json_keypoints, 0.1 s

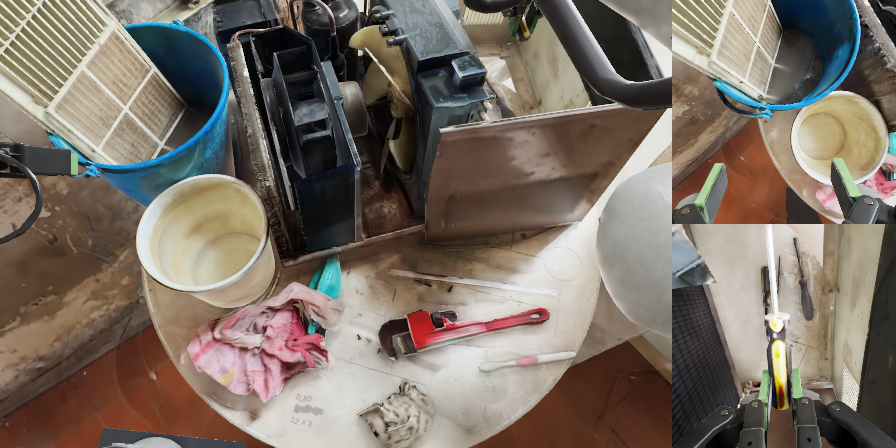R 708 -228 291, 2 0 -100, 20 -98 1, 20. L 352 368 400, 48 1 -88, 2 -100 0, 91. Camera 100 -28 844, 41 9 -91, 10 -99 -6
{"right": {"points": [705.6, -227.7, 411.3, 704.6, -208.3, 291.3, 712.4, -247.6, 291.5]}, "left": {"points": [293.8, 366.8, 504.9, 352.9, 312.2, 400.1, 350.9, 423.0, 399.7]}}

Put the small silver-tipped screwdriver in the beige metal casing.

{"right": {"points": [722.2, -233.0, 343.3, 719.6, -223.8, 223.3, 724.3, -243.2, 223.3]}}
